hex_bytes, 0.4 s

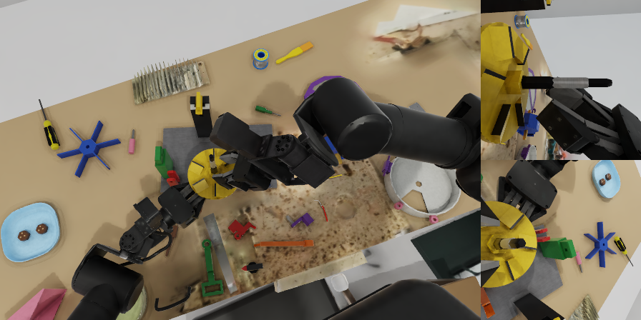R -33 626 223, -61 76 20, 31 1 95, 37. L -64 698 224, 74 1 68, 68 1 -74, 11. Camera 822, 0 93 36, 100 0 0

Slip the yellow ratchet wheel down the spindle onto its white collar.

7CA80D7CE80B9F6809BBA8037FC800800800800FFF
